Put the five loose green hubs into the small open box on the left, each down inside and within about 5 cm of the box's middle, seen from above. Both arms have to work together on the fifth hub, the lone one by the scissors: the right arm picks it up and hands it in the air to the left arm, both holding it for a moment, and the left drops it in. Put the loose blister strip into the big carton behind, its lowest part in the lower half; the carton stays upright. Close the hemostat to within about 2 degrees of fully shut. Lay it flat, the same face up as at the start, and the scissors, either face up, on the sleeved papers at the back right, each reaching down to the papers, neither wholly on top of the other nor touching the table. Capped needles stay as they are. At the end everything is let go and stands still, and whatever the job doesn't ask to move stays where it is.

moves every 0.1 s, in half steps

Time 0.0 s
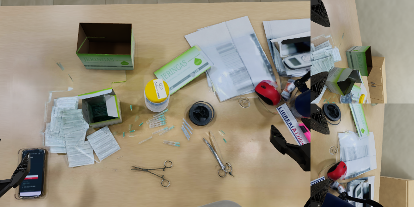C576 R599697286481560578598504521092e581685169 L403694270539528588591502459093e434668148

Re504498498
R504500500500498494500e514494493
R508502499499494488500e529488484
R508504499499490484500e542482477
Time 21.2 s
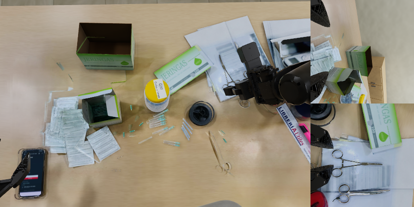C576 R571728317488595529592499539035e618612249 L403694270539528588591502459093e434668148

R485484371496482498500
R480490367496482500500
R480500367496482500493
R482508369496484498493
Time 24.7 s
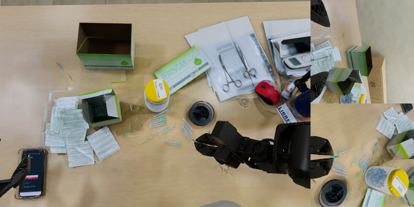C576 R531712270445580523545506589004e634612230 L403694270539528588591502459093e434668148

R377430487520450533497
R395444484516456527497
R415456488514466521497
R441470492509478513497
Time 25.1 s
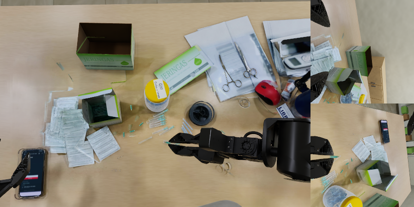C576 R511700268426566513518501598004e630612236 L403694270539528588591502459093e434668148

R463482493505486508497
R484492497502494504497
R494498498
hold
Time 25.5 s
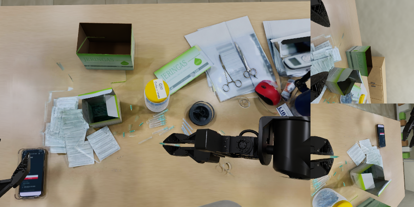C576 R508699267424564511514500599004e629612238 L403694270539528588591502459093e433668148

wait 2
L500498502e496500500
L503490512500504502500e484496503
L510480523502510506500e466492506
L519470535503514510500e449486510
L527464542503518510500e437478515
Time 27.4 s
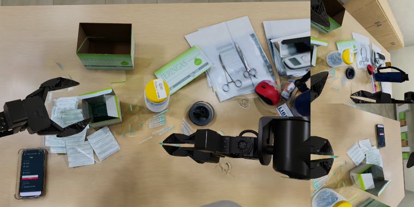C576 R508699267424564511514500599004e629612238 L463675295580548536531519407093e381631191

L625536451485540513500e482430614
L614542442485536513500e496436611
L604544434485534513500e506442604
L591542431485532513500e515450597
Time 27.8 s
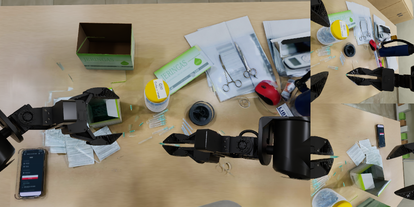C576 R508699267424564511514500599004e629612238 L485682284581557511506510401093e380619212

L577538432487528511500e520456589
L561536435489524511500e524462576
L546534441491520511500e523468565
L537528451491516509500e522476553
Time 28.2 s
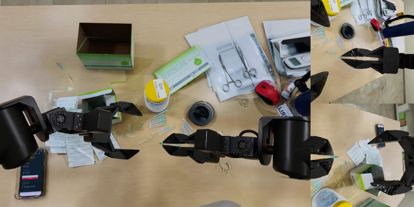C576 R508699267424564511514500599004e629612238 L497689272578563494491503400093e384612227

L525522460492512507500e517484539
L514512477496506504500e510490521
L505506490e505496508
L500504496
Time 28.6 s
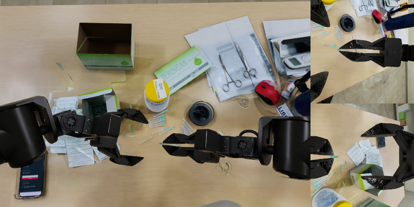C576 R508699267424564511514500599004e629612238 L499691268576564490487500401093e386610231

hold
hold
hold
L506506500500500500482
L510508499500500500482
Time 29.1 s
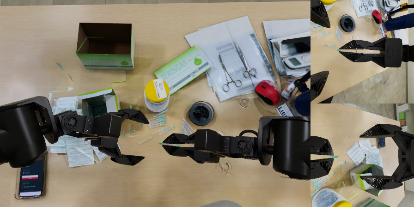C576 R508699267424564511514500599004e629612238 L500691269576564490487500401091e386610232

L512512495500502500466
L514512497500500500475
L514512497500500500466
L514512497500500500477
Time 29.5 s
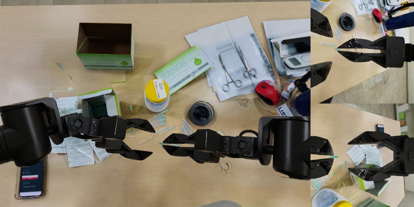C576 R508699267424564511514500599004e629612238 L502694268576565490487500401049e388610235

L518514499500500500467
L522514498498500500477
L522516496498502500480
L520516497500502500490
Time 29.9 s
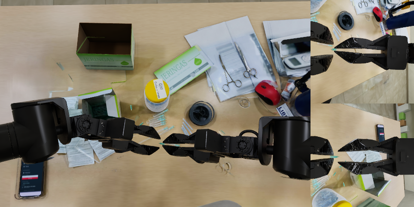C576 R508699267424564511514500599004e629612238 L506697267576565490487500401020e391610240

L512510497500500500479
L506502500500500498482
L502498502500500498489
hold
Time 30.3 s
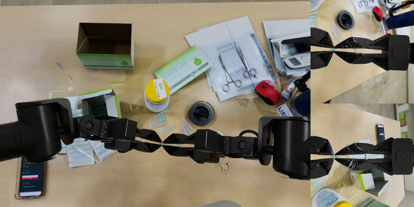C576 R508699267424564511514500599004e629612238 L507698267576564490487500401005e392610241

hold
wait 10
R500500500500500500514
R500500500500500500513
R500500500500500500510
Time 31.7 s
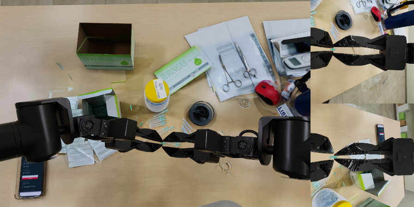C576 R508699267424564511514500599014e629612238 L508697267577563490486500401005e392610241

L496506498
L496506498
L498504500
L498504500
R508500499 L482494503
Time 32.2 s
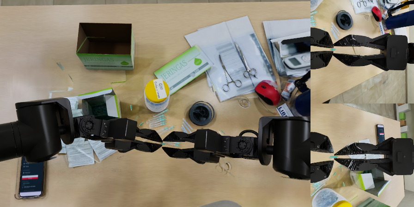C576 R508699267424564511514500599016e629612238 L507698267576564489486500401005e391610240

R516500499 L466484504500500504496
R524498500500500500505 L435490523505492512496
R528494502500500500505 L414500532509488517496
R538492503500500500509 L391516544510484525496
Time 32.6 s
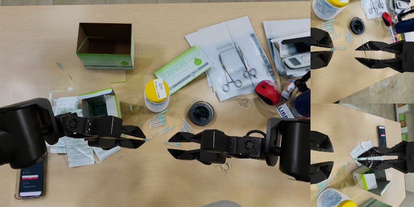C576 R513699266424564509513501599020e632612233 L492698271569572495491502400005e386611230

R548494503502500500507 L379526549512482531496
R558494504502502500510 L376532553515480535496
R564492503500502500508 L377534551513478535496
R569492505502502500512 L388534554515476541496
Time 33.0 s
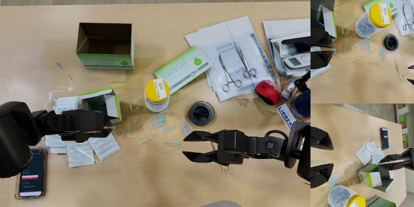C576 R525698265424564509512501599030e638613220 L466706282546588512505511401005e383613222

R573492505502502500509 L398534558515474547496
R566492503502502500511 L448522554516476551496
R563492505502504500508 L488514553518476553496
R555494506502504500509 L516528551515486545496
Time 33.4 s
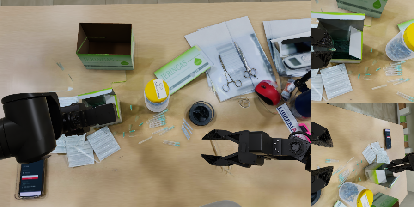C576 R537697265424564509513500599042e643616205 L455711293510595529519527406005e393604241

R547496507502502500506 L524548548511488535496
R534496506500502500506 L517564537505494520496
R527494506 L512570529
R521496507 L499558516
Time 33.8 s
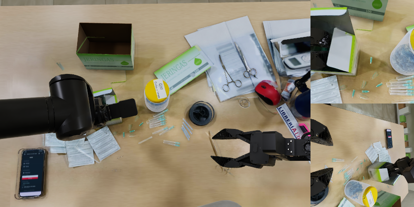C576 R544697264424564509513501599048e644619198 L457723301497594533519533408005e407607257

R519496509 L496544504
R511496507 L500522502498500500514
R505496508 L502508500498500500505
R502496506
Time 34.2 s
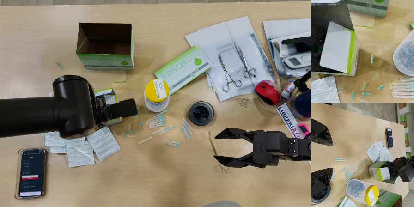C576 R545697264424564510514501599049e644619196 L456727301497595532519532407011e408610258

R502496506
R500496506
R500496506
R500498504
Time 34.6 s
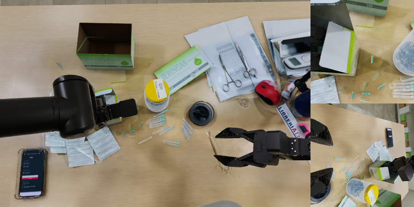C576 R545697265424564510514501599049e644619196 L457727302497595532519532407008e408610258

hold
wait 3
L500482496
L501462490
L503430482
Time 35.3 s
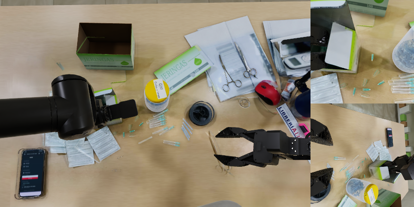C576 R546697265424564510514500599049e644619196 L457722299496595531519531407008e407607257

L502410474502504498500
L503430452496522498500
L499458430492536499500
L491488400484552501500
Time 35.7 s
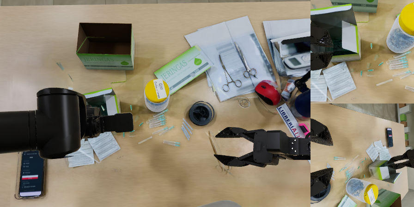C576 R545697265424564510514500599049e644619196 L458711288503596527500527404008e400600249

L488500387480562501500
L488520397478566500516
L488536413478564500516
L484550443478558504532
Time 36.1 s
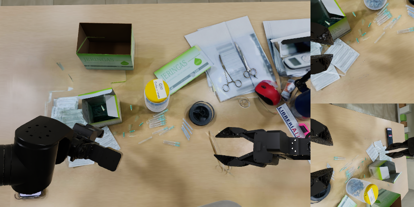C576 R545697265424564510514500599049e644619196 L458714272512598512460516410019e392596238

L486556467480554505524
L488556495486548503536
L490560499484544503526
L493560509486540503537
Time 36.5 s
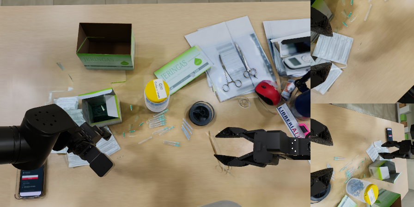C576 R545697265424564510514500599049e644619196 L457725268512599495430505429057e399594246

L499558516488540503526
L501546512490530501527
L501534510494522500516
L500516506498512500509
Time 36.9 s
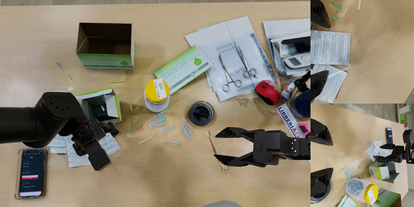C576 R545697265424564510514500599049e644619196 L457734270509598485415500447091e407599255

L500506504
hold
hold
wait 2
L502514506
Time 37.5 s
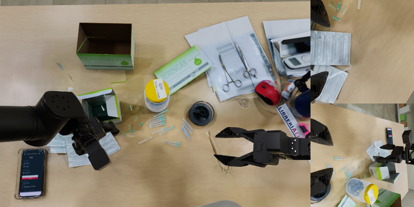C576 R545697265424564510514500599049e644619196 L457735271509598485414500448093e408600256

L503530508
L500534504
L500530500
L500518500500500500470
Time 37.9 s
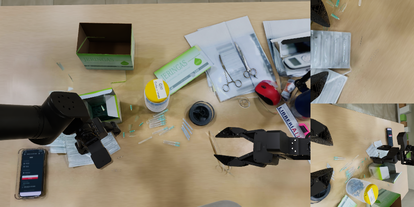C576 R545697265424564510514500599049e644619196 L457740271509598485414500449093e409604258

L500506502500498502470
L500500502500498502474
L500500502500500500482
L500500498500500500482
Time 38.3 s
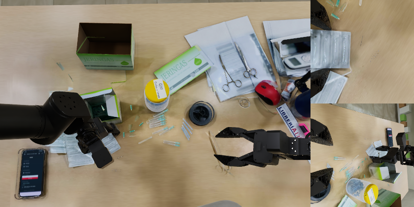C576 R545697265424564510514500599049e644619196 L458741272509599485415500448081e410604259

L500500500500500500482
hold
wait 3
L500482496
L500462494
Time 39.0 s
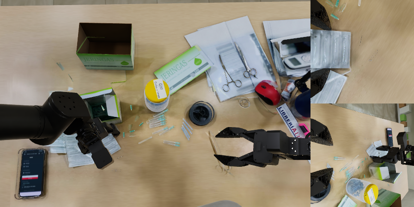C576 R545697265424564510514500599049e644619196 L458739271509598485414500448081e409602257

L499424492
L497396488
L499368490
L499356492
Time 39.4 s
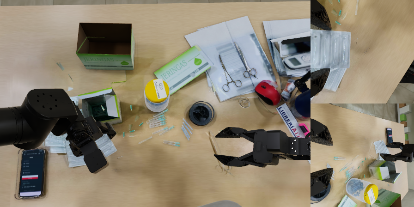C576 R545697265424564510514500599049e644619196 L457721268508598484414499448081e403591249

L497352512506502500490
L494354525508506499490
L488378555510508499490
L484402577512510499490
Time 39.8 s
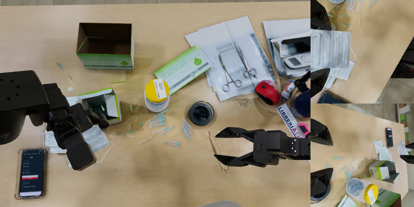C576 R545697265424564510514500599049e644619196 L455691273507599487412500453081e399579235

L478440608514510503490
L477470624516514503490
L476496636516516505490
L480506644516518505490
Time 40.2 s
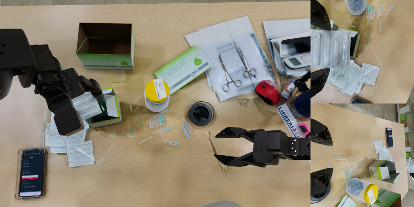C576 R545697265424564510514500599049e644619196 L451686295505600496408503461081e402579240

L493502649518522505490
L501496650518524505490
L517486647521526507490
L527478646525526506490
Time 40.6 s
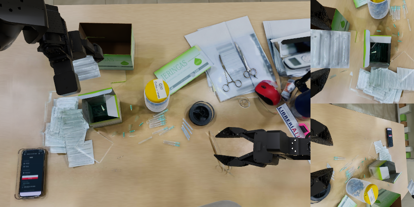C576 R545697265424564510514500599049e644619196 L451684328501599511402503481081e417585257

L540476639525528506490
L544480635525528506490
L542514607520524505490
L532544584514518505490
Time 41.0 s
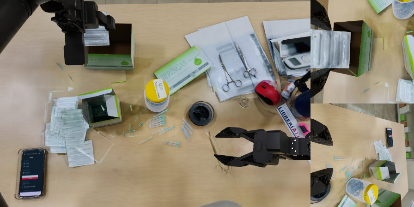C576 R545697265424564510514500599049e644619196 L458683353501596527400501500080e433592267

L517580547506512504490
L514594527504506502490
L505604508
L502604498
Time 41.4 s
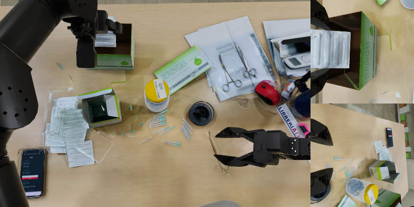C576 R545697265424564510514500599049e644619196 L461701358502595530400501504080e439603272

L498604494
L496602496
L498600496
L498596496
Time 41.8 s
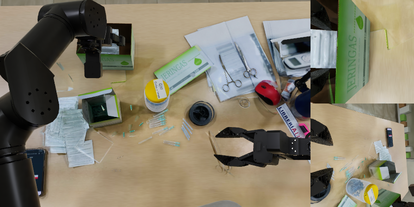C576 R545697265424564510514500599049e644619196 L461720358502596529400501504080e443615273

L498572496
L496550498
L496522502500500500514
L498508500500500502507
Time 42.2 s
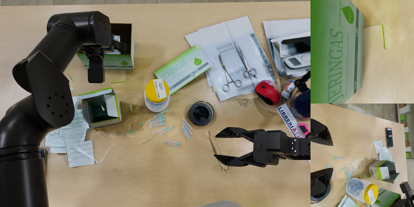C576 R545697265424564510514500599049e644619196 L461729358502596529400500504083e446622273

L498500500500500502505
Le490504499
Le490504499
hold
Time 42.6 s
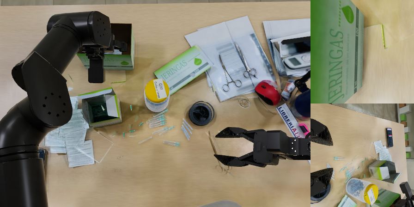C576 R545697265424564510514500599049e644619196 L461729358501596529400500504087e445623273

hold
L496500502
hold
hold
